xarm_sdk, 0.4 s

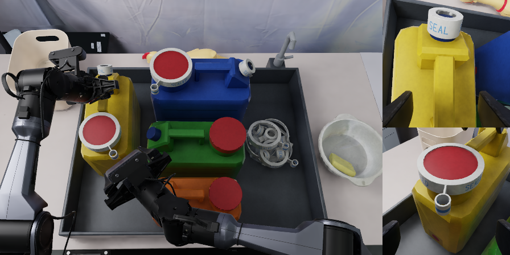R 219 162 259, 65 55 -52, 65 -76 1, 90. L 410 245 274, 46 -17 -87, 3 -98 20, 61. Camera 2 23 920, 42 -2 -91, -2 -100 1
right.set_servo_cartesian([218.6, 161.8, 259.5, 179.4, -58.8, 41.0])
right.set_gripper_position(769)
left.set_servo_cartesian([410.4, 244.6, 273.8, 166.8, -26.6, 7.9])
left.set_gripper_position(518)

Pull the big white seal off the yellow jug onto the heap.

right.set_servo_cartesian([215.4, 165.8, 265.1, 180.0, -59.5, 40.8])
right.set_gripper_position(772)
left.set_servo_cartesian([410.3, 244.6, 273.7, 166.7, -26.7, 8.0])
left.set_gripper_position(526)
